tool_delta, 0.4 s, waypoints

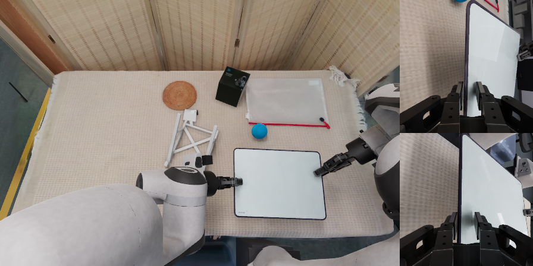R 391 745 157, -69 63 -36, -64 -76 -8, 23. L 101 735 124, 78 61 14, 63 -77 -9, 18. Camera 867, -2 93 38, 100 2 0

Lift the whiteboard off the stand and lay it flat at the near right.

R499437508502498494477 L474472571503499501482
